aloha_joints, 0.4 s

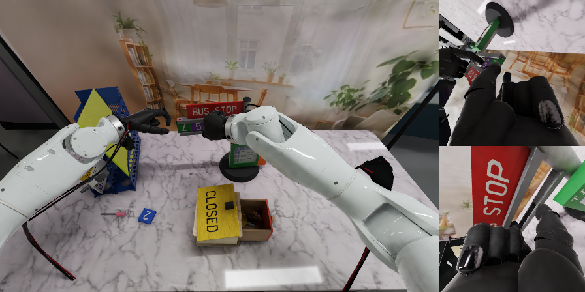R joints -39 -63 35 -89 -128 -38 -7, 599 -8 271, 63 -9 -77, -25 -97 -8, 54, tips 4 -103 205, 11 -173 203, -3 -121 122, 12 -123 89, 27 -118 103. L joints 49 -42 -45 -79 3 -15 -14, 588 164 266, 4 -90 -43, 100 6 -4, 19, tips -9 125 214, -17 150 198, -22 118 121, -8 119 114, 8 117 107. Camera 90 -12 704, 68 0 -73, 0 -100 0
[0.849, -0.727, -0.788, -1.370, 0.046, -0.255, -0.249, 0.20, -0.009, 0.125, 0.214, -0.017, 0.150, 0.198, -0.022, 0.118, 0.121, -0.008, 0.119, 0.114, 0.008, 0.117, 0.107, -0.689, -1.103, 0.604, -1.557, -2.233, -0.660, -0.118, 0.59, 0.004, -0.103, 0.205, 0.011, -0.173, 0.203, -0.003, -0.121, 0.122, 0.012, -0.123, 0.089, 0.027, -0.118, 0.103]

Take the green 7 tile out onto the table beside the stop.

[0.826, -0.741, -0.784, -1.347, 0.045, -0.264, -0.263, 0.23, -0.009, 0.125, 0.214, -0.016, 0.149, 0.197, -0.022, 0.118, 0.121, -0.008, 0.119, 0.114, 0.008, 0.117, 0.107, -0.689, -1.103, 0.604, -1.557, -2.233, -0.660, -0.118, 0.62, 0.005, -0.104, 0.205, 0.011, -0.172, 0.203, -0.003, -0.121, 0.122, 0.012, -0.123, 0.089, 0.027, -0.118, 0.103]
